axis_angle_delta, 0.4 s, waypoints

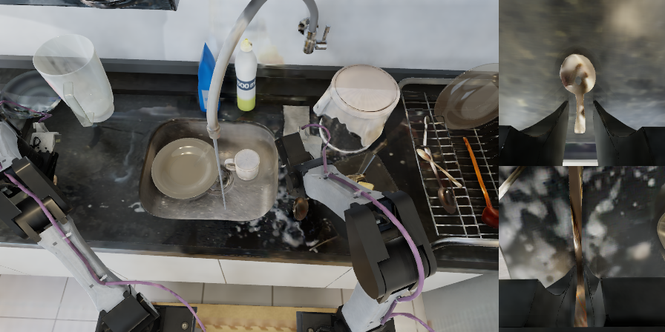R 351 -138 18, 47 -21 -86, -18 -97 14, 7. L 316 567 15, -1 0 -100, 0 -100 0, 24. Camera -32 0 849, 48 1 -88, 4 -100 1

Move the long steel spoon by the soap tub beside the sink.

right position: 0.6 -0.3 4.0; rotation: 0.40 -0.91 -0.08 6.2; gripper: 0.0
left position: 0.0 0.0 0.0; rotation: -0.80 -0.33 0.49 0.2; gripper: 2.5
